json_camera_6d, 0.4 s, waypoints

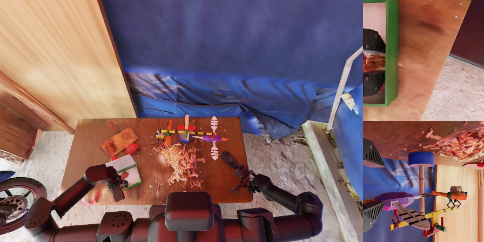R 264 206 1179, -66 -67 33, 0 -45 -89, 61. L -372 411 1183, 2 44 90, -92 36 -16, 30. Camera 1268, -1 -44 -90
{"right": {"position": [0.264, 0.206, 1.179], "rotation": [-0.750, 0.591, -0.298, 0.004, -0.447, -0.895], "gripper": 0.061}, "left": {"position": [-0.372, 0.411, 1.183], "rotation": [0.395, 0.822, -0.410, -0.918, 0.361, -0.161], "gripper": 0.030}}

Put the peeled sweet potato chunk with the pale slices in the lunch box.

{"right": {"position": [0.264, 0.206, 1.179], "rotation": [-0.750, 0.591, -0.298, 0.002, -0.447, -0.894], "gripper": 0.062}, "left": {"position": [-0.372, 0.411, 1.181], "rotation": [0.396, 0.821, -0.411, -0.918, 0.362, -0.161], "gripper": 0.043}}
